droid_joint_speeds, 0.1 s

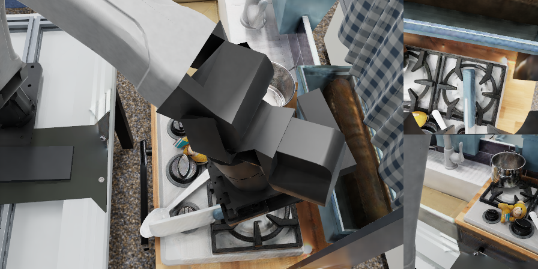R joints -31 112 88 -52 -13 -41, 340 -194 240, 31 7 -95, 19 -98 -1, 46. Camera 280 -356 745, 4 46 -89, 100 -8 1

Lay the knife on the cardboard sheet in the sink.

[0.02, 0.07, -0.19, 0.42, -0.02, -0.06, 0.37]
